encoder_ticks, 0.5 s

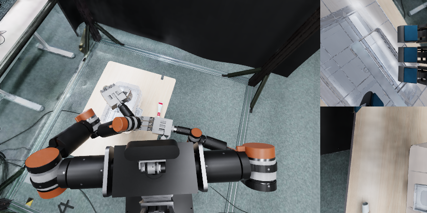R joints 110 -90 21 80 -49 10 -113, 213 18 89, -4 14 -99, -73 -68 -7, 140, tips -101 -33 150, -163 -200 128, -133 -216 127, -103 -234 125. L joints -135 -110 -26 96 61 -124 133, 434 212 213, -10 2 -99, 41 91 -2, 38, tips -101 65 136, -100 116 136, -72 131 133, -43 141 126. Camera -9 -26 1222, 35 -1 -94, -4 -100 -1
3299,1020,2283,2963,1491,2162,763,140,-101,-33,150,-163,-200,128,-133,-216,127,-103,-234,125,507,801,1756,3141,2745,642,3564,38,-101,65,136,-100,116,136,-72,131,133,-43,141,126

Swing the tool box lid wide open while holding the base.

3265,1000,2296,2942,1486,2176,729,142,-101,-33,150,-163,-199,128,-132,-215,127,-103,-233,125,515,801,1759,3135,2745,646,3553,38,-101,65,136,-100,117,136,-73,131,134,-44,142,127
